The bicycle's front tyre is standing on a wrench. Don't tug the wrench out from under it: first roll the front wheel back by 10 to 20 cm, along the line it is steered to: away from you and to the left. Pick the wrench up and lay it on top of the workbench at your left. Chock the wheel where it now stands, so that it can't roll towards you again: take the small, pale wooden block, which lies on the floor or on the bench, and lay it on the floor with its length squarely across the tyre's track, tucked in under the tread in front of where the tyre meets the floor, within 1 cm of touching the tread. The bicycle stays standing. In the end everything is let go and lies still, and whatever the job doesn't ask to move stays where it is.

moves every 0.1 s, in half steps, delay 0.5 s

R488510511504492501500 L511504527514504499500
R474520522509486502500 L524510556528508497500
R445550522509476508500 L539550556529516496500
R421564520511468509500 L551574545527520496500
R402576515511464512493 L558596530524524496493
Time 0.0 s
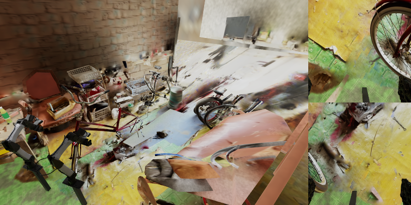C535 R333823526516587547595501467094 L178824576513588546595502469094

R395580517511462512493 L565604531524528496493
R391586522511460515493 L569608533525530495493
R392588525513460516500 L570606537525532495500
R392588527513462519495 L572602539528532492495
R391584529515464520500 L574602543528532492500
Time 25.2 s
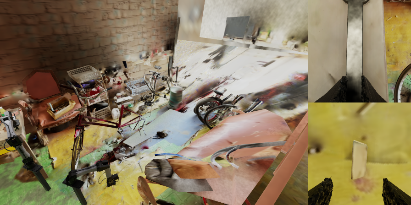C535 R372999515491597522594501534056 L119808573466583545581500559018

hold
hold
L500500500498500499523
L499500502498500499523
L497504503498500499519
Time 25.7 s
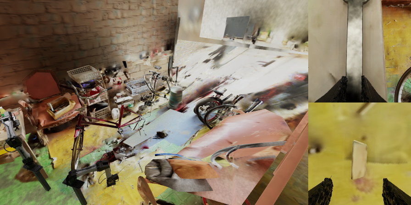C535 R372999515491597522594501534056 L119807573465581547581500559018

L499512502
L499516502495500496500
L499516502495500496500
L499516502495500496500
L499516502495500496500
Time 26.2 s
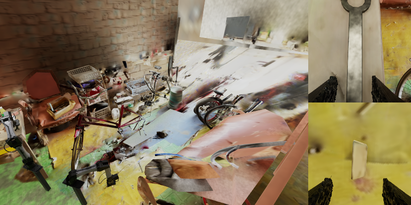C535 R372999515491597522594501534056 L119805572464579549581500559039

L499514502
L499510502
L500504500
hold
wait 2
R499514504
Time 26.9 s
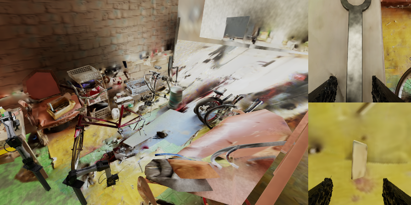C535 R372999515491597522594501534056 L119807573465581547581500559039

R499528507
R500540513498502499495
R500540516498504499495
R503526515498504499494
R503520515498504499493
R502518517498504499494
R502518517
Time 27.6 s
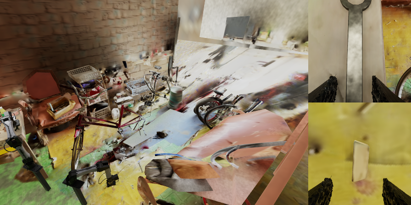C535 R371999515491597522594501534054 L119807573465581547581500559039

R499518514
R498510512
R498510512
R498512512496504502500
R498516512496504502500
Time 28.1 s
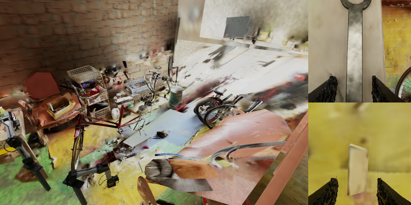C535 R372999516493597523595499532044 L119807573465581547581500559039

R495510509495504503500
R493504505495504503495
R495500506495504503495
R498498506496502502492
R498498506496502502492
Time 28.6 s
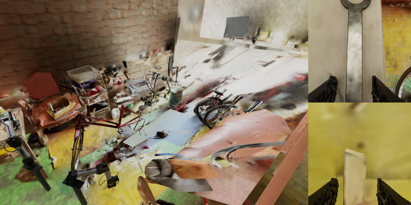C535 R372999518494597524595498532044 L119807573465581547581500559039

R498498506496502502492
R499498507497502500492
R502500504497502500492
R503500500498502499492
R504500498498500499492
